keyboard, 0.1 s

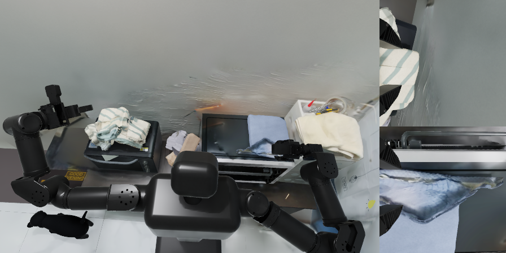R 476 979 457, -14 91 39, 4 -38 92, 51. L -511 852 625, 16 70 69, 96 -27 5, 54. Camera 1421, 2 85 52, 100 -2 0

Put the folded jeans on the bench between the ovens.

R> a1 f7 w4 x1
